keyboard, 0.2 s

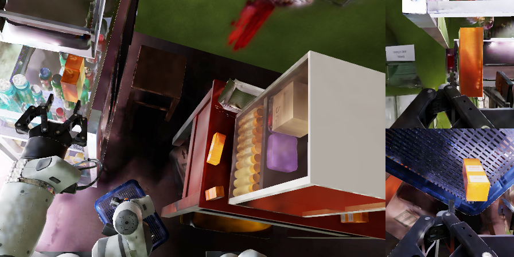R 111 1299 120, 9 97 24, -94 1 35, 58. L -96 694 280, 14 27 95, -99 0 14, 53. Camera 1751, 26 91 32, 96 -27 0

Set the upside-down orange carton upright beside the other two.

R> a4 f5 s2 e1 x1 L> x1
